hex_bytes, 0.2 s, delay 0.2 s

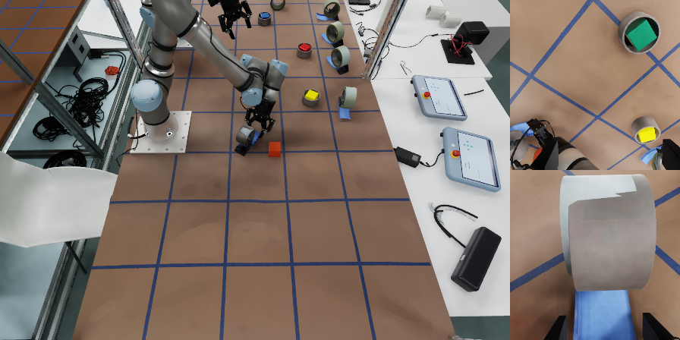R -12 971 759, -35 78 -52, -83 1 57, 66. L -61 689 1072, 34 91 -24, 73 -9 68, 88. Camera 989, -1 86 50, 100 1 0

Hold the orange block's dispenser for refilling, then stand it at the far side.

8058077F58087FD806D8F80080080080080080000D
